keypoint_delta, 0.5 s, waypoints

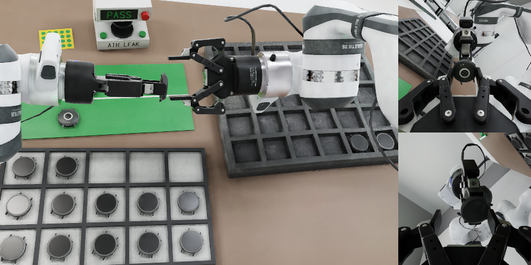R 42 622 488, -99 1 -16, 12 68 -72, 70. L 19 636 474, 100 6 7, 10 -73 -68, 46. Camera 858, 13 85 51, 99 -15 0

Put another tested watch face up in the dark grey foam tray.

R497503504503500507495498516 L505496518496513534505454481
